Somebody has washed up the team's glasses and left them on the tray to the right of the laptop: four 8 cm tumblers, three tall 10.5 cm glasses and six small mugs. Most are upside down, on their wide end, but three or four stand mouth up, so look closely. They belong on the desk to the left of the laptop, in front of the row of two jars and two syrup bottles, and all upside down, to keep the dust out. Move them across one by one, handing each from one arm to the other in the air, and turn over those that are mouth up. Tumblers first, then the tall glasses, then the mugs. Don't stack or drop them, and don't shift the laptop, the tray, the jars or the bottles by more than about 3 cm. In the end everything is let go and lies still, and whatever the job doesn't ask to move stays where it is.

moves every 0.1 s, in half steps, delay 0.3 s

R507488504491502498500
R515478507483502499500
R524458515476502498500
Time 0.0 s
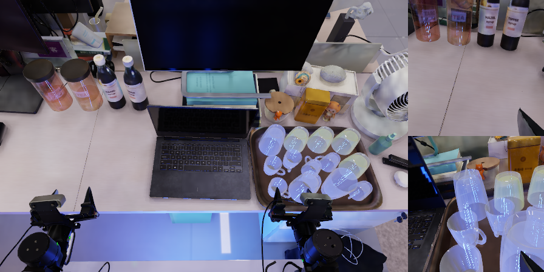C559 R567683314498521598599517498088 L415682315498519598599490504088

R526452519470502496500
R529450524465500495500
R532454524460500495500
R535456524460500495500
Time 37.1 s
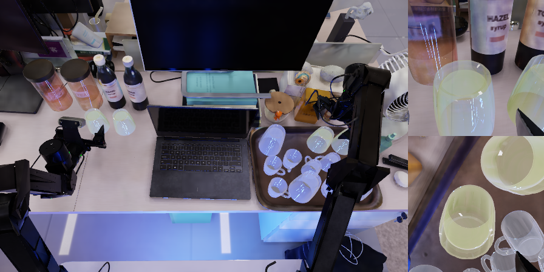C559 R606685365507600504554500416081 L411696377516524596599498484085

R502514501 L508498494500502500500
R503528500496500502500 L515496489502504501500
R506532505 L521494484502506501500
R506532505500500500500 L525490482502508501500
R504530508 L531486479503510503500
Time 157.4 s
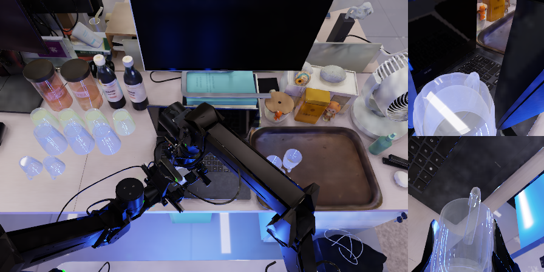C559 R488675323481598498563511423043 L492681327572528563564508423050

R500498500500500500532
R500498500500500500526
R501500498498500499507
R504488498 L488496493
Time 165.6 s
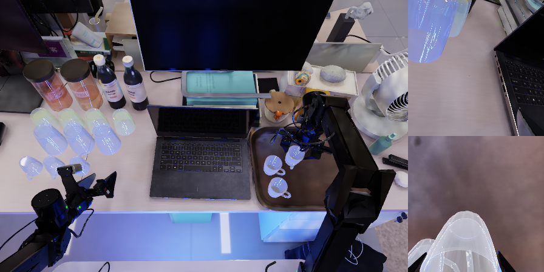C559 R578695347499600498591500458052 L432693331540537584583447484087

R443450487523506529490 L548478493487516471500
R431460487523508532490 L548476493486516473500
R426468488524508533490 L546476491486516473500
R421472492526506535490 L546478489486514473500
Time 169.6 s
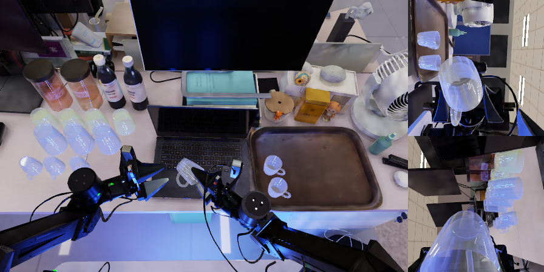C559 R496669320424506565503600495052 L480667320595501531500400503087

R498492499
hold
hold
hold
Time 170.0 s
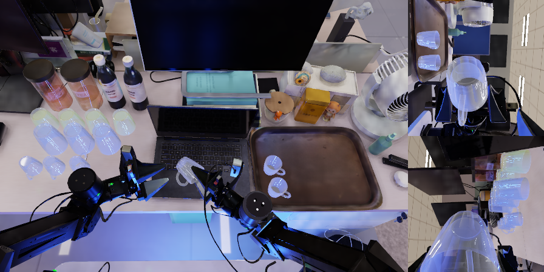C559 R496667320424503565501600497052 L480667320595501531500400503087

L518500507500502500500
L535500514498504499500
L550500518
L555500522498500499500
L549500520
L542502519
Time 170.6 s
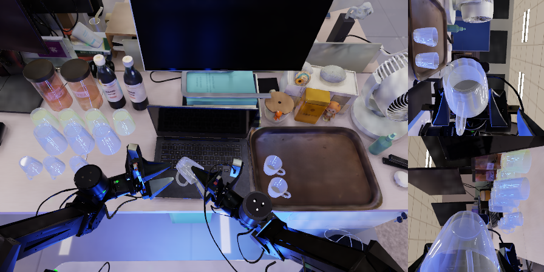C559 R496667320424503565501600497052 L485667321596501527500400503087

L530502514
L521502512
L509500508500498500460
L503500505500498500460
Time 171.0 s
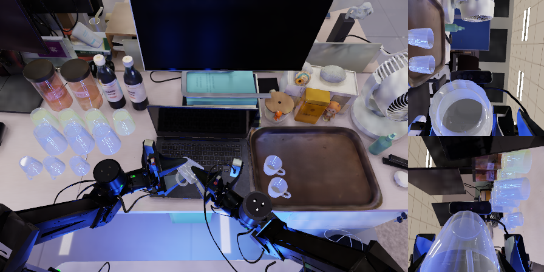C559 R496666320424503565501600497052 L494667324596501526500400504087

L500500503500498500460
L500502503500498500460
L500502503500498500460
L500502503500498500460
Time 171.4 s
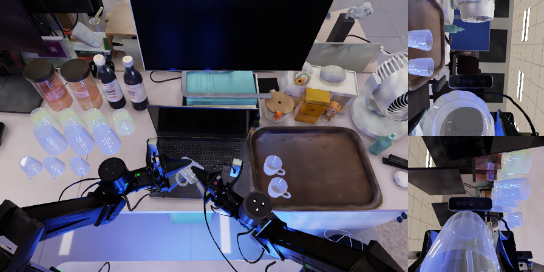C559 R496666320424503565501600497053 L496667325596500527499400503051

L499502502500498500460
R500500500499500502522
R500500500499500502522
R501500498500498500519
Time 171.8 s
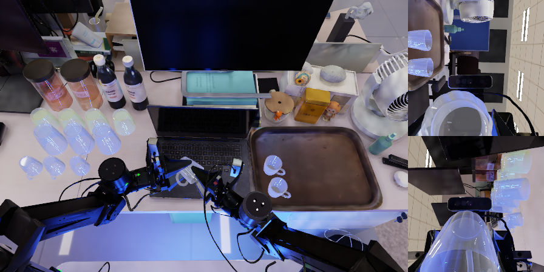C559 R496666320424503565501600498053 L496667325596500527499400503046

R503510497
R512512489 L487498494
R521514481 L474498491
R535514477493502496500 L457500493502500501490
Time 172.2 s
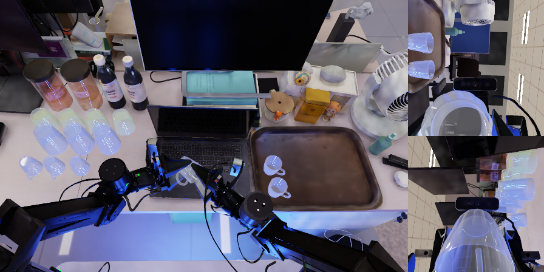C559 R496665320424500565499600499073 L496668325596501528500400504046

R546514479490506497500 L447500495503498505490
R551524488480512496500 L442510504510492516490
R551536498471516494500 L443518512514490524490
R549542510464520493500 L448526525514486533490
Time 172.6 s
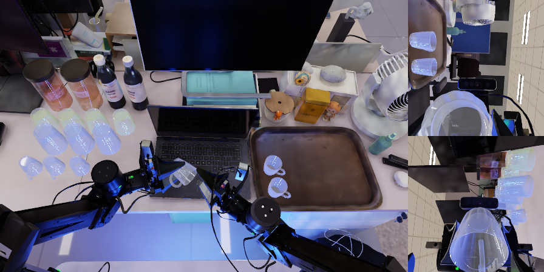C559 R501664316424500565499600499074 L490668324596501529500400504046

R548546517460522492500 L457530529515486536490
R545542521460522492500 L463528535516484537490
R542538522461522494500 L464526537518484538490
R540538520461522494500 L465524539516484540490
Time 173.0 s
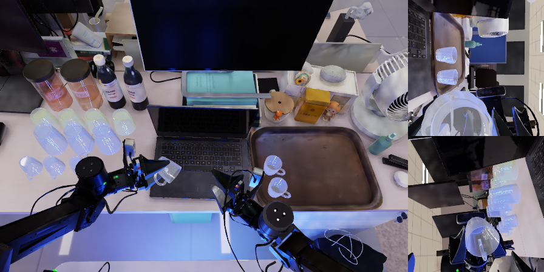C559 R510666316431511571499599485074 L480671327592514537516401498046

R540536520461522494500 L465522539516484540490
R540534520463522495500 L465520539515486538490
R542534519463524495500 L465518539515486538490
R541536516461524494500 L465516539515486538490
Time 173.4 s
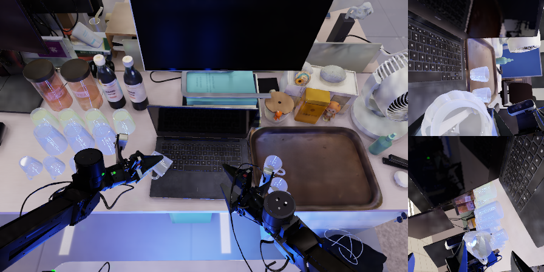C559 R517670320441528576498593464074 L473677334582531549539408492046

R541534516461524494500 L465520539515486538490
R541534516461522494500 L465518539514488540490
R543534515461522494500 L467516540514488540490
R541532510461522494500 L465514539514486540490
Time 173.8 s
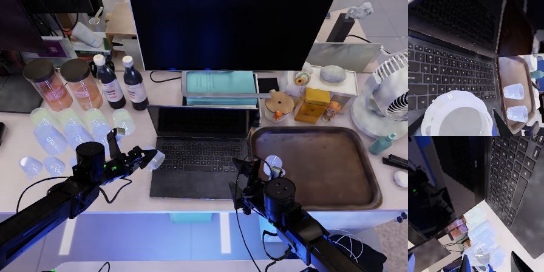C559 R523673324453545576493584446074 L467680342567544559561421490046

R539532509463522495500 L465516539514486540490
R541532510463524495500 L464514540514486540490
R542532509461524494500 L464512540514486540490
R543530507461524494500 L464512540512486541490
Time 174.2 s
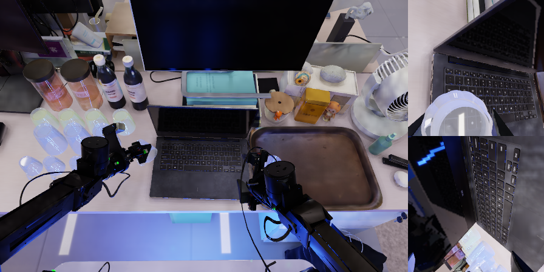C559 R530676328464561571487572431074 L460684349549554568580440491046

R543530505463524495500 L464512540511488540490
R543530505463524495500 L462514539511486540490
R541530503461524494500 L462516539512486541490
R541530503461524494500 L464520540514486540490
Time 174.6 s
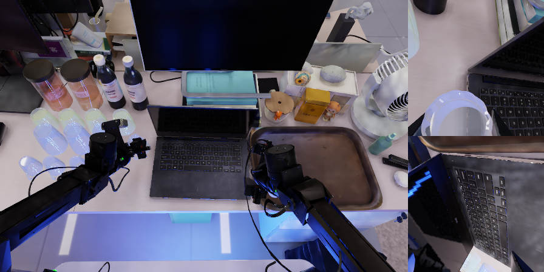C559 R537679332475575561478557421074 L454688356528559575593463494046

R543530502461524494500 L465524542515486538490
R544528500461524494500 L472532534511488530490
R544528497461524494500 L478538526511492522490
R542526496463524495500 L489534517508496512490
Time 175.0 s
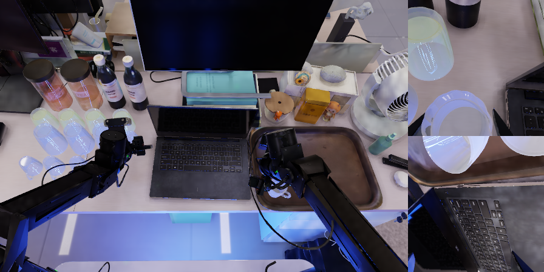C559 R543682336485587547468541415074 L447694362507560580599488501046

R542526493463522495500 L495530509506498505490
R538522492464520496500 L498520506
R533522491467518496500 L499512504
R527518489471516497500 L497504503503498500519
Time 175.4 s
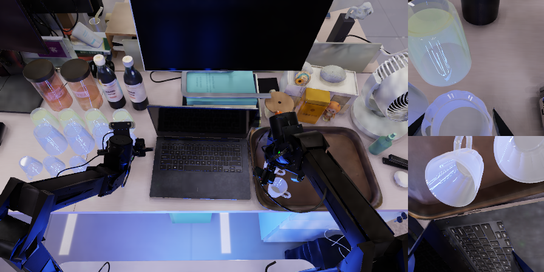C559 R550685339492595531456525414074 L444702366496557582600500504046

R524516486474514497500 L497498503502498501519
R523514485477512496500 L497496503502498501516
R520514485478512495500
R518512484480510496500 L499492489
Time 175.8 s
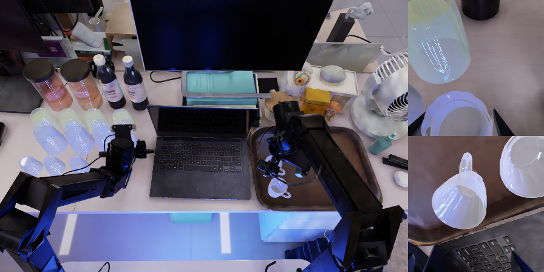C559 R555687342496598518448513416074 L444705366496556583600500505054

R518512484480510496500 L499482476
R518510484481510497500 L500476466
R514510483484508497500 L500476466
R513508482484506497500 L497482469
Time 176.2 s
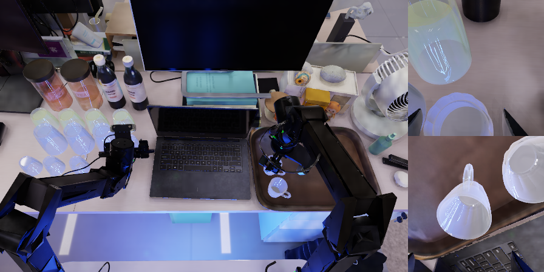C559 R558688343497599510443507418074 L444704365496555583600500505063

R510508482487504497500 L497490479
R511508483487504497500 L497494482
R511508483487504497500 L497494482
R510508482487506497500 L497492482
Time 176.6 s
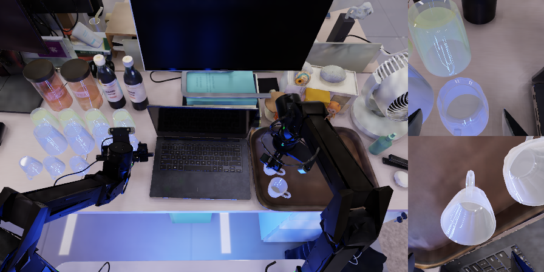C559 R559689343498600506441503420074 L445699360496554584600501504063

R511506481487506497500 L496492483
R510506482488504498500 L498494483
R510506482488504498500 L498494483
R510506482488504498500 L497496487
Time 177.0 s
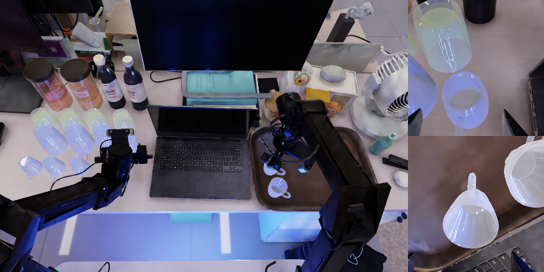C559 R560690343498600504439502420074 L445697357496555584600501504063

R507506482488504498500 L496500492
R505506481488502498500 L497502495
R505506481491502498500 L495502496
R505506481491502498500 L495502496
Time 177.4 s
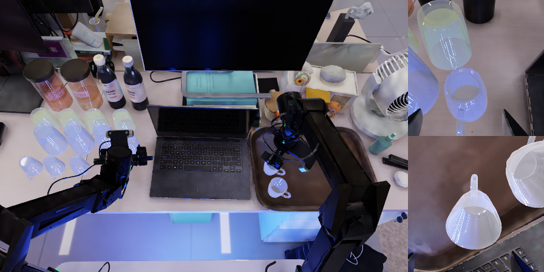C559 R560690344499600503438501421074 L445696356496555584600501504063

R504504485493502499500 L495502496
R503502490 L497502497
R502502494
hold
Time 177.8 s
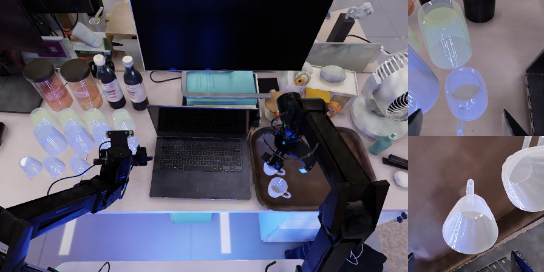C559 R561690342499600500438499422074 L445696355496555583600501505063

hold
hold
hold
R497512500 L504498495499502494500
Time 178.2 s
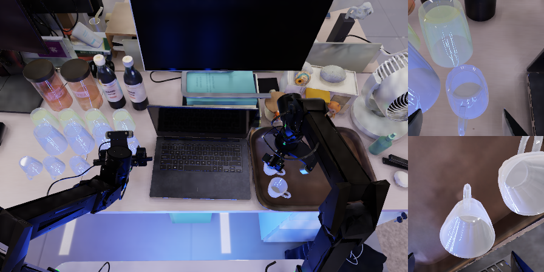C559 R561690342499600499438498422074 L445696355496555583600501505063

R494526501 L509496492498504490500
R493534502 L516494490496508483500
R495538506 L519494487495510481500
R495534506 L521494484494510476524
R496530507 L524492484494510476524
R496522507 L525492482492510475513
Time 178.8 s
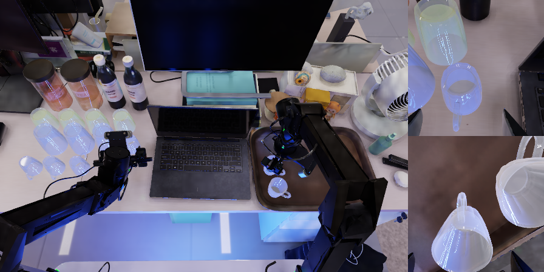C559 R561695340499600497437497423074 L446695353501556583600494503063

R498518506 L525492479492512472500
R496510505501498498460 L525492479492512472500
R497504503501498498460 L525490479493512474500
R497502503500500500460 L527490481493512474500
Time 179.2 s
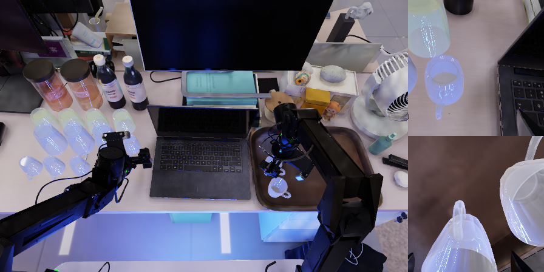C559 R561700341499600497437497423074 L450692350514558580598479498087

R497502503502500501460 L527490481492512472500
R497490503502500501460 L527488481492512472500
R497478503500500500460 L526488478492512472500
R496460502503498500490 L526488478492512472500
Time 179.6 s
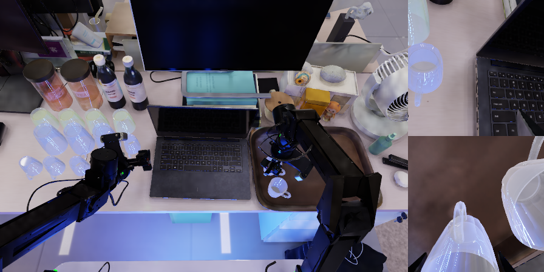C559 R561701341500600497437498422053 L454690347528558577593464494087

R493446499504496501490 L525488479490512474500
R480438496514488502490 L527486481490512474500
R468434494526482503490 L526486478492512472500
R457448493533476504490 L526486478492512472500
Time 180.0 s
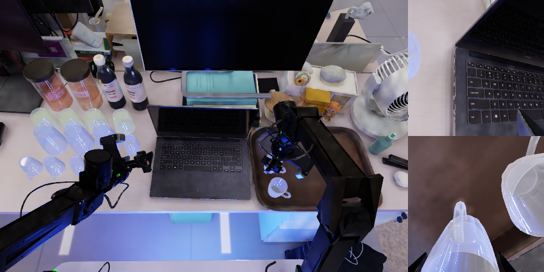C559 R561697341500600498437498422053 L458688343542556572585448491087

R453460497536474504490 L527482481493512474500
R450470500537472505490 L527478481495514472500
R451472503540472505490 L525478479495514472500
R449474502540472505490 L525478479495512472500
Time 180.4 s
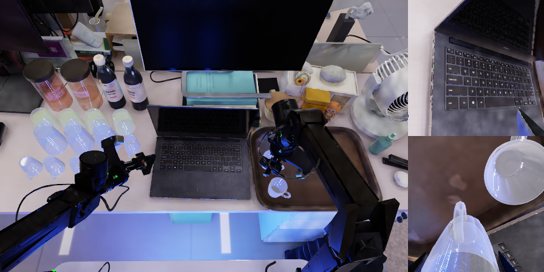C559 R555687339498599512445509417053 L461686339554552566575435490087

R448474503542472506490 L528478479495512472500
R449474505542472506490 L525478479493514471500
R449472505542472506490 L525476479493514471500
R449470505543472505490 L525476479493514474500
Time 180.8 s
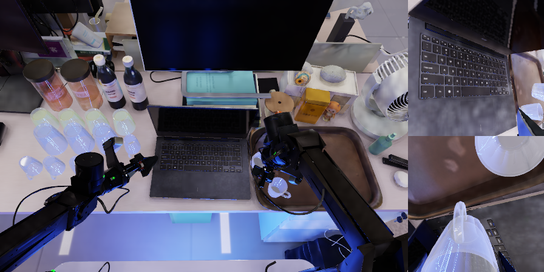C559 R546684336492594532459526413053 L465683336565545561563423490087

R448470503545474506490 L526476478493514474500
R448470506545474506490 L525476476493514474500
R448468506545474506490 L525474476495514472500
R446464505545474506490 L522474477493514474500
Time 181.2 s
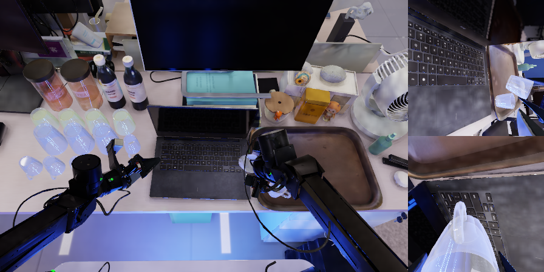C559 R537682333482585550473544415053 L469680332576537554549413491087

R446462502545474506490 L522474477493516474500
R446462502546474507490 L522478477492514475500
R448462501547474506490 L521478478494514476500
R446458499549474507490 L517480483495512481500
